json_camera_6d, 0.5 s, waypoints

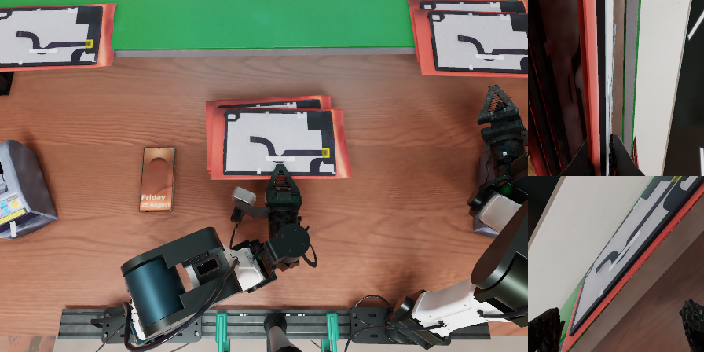R 465 -150 783, 3 -94 35, 63 29 72, 75. L 35 -12 805, -1 -93 38, 3 -38 -93, 7. Camera 910, 0 -33 -94
{"right": {"position": [0.465, -0.150, 0.783], "rotation": [0.775, -0.194, -0.601, 0.631, 0.288, 0.721], "gripper": 0.075}, "left": {"position": [0.035, -0.012, 0.805], "rotation": [-0.999, -0.002, -0.034, 0.032, -0.376, -0.926], "gripper": 0.007}}

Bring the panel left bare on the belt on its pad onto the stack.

{"right": {"position": [0.465, -0.150, 0.783], "rotation": [0.774, -0.194, -0.602, 0.632, 0.288, 0.719], "gripper": 0.075}, "left": {"position": [0.027, -0.007, 0.800], "rotation": [-0.998, 0.047, -0.036, 0.016, -0.364, -0.931], "gripper": 0.000}}
